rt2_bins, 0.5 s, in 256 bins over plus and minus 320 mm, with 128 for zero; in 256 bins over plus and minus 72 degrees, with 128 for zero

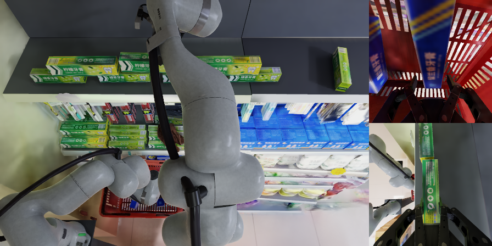R 504 -118 577, -3 48 -88, 100 -1 -3, 40. L 260 -66 -411, -17 -4 -99, 14 -99 1, 86. Camera -105 -222 1175, 51 0 -86, 0 -100 0

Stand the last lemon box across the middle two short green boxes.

0 128 128 128 127 128 128 64 128 128 128 129 128 128 168
